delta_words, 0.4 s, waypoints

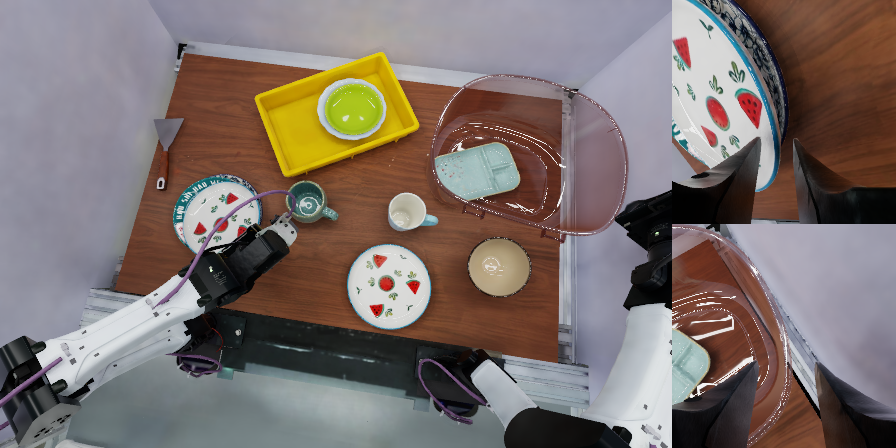R 556 559 137, 57 46 68, 75 4 -66, 44. L -230 729 101, -9 83 55, 61 48 -63, 25. Camera 794, -2 98 21, 100 2 0

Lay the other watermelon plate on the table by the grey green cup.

R right 0 tipaway 0 close 1 L left 2 up 1 away 2 tipaway 1 tipleft 1 open 1
